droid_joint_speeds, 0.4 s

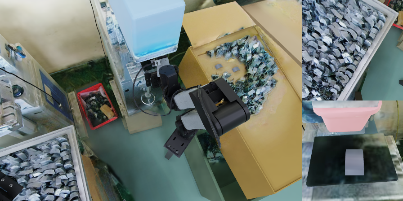R joints -25 72 4 40 9 4, 262 -378 51, 73 -51 -46, -57 -82 1, 98. L joints 12 77 97 -85 5 11, 270 271 296, 44 0 -90, 1 -100 0, 98. Camera 0 22 808, 23 -32 -92, -79 -61 1

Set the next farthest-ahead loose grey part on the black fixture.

done
